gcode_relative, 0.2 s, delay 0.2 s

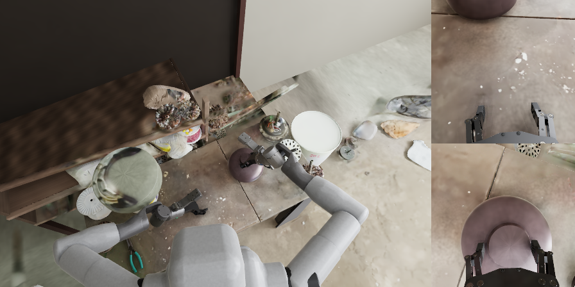R 537 -189 100, 41 29 -87, 66 -75 6, 72. L 359 51 22, 36 -64 -68, -87 -48 0, 72. Camera 16 -21 1210, 49 -2 -87, -7 -100 -2

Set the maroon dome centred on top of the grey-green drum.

T1 G91 G1 X-9.7 Y11.8 Z-0.5 A0.0 B-0.2 C0.1 S72.4
T2 G91 G1 X0.0 Y0.0 Z0.0 A0.0 B0.0 C0.0 S72.3
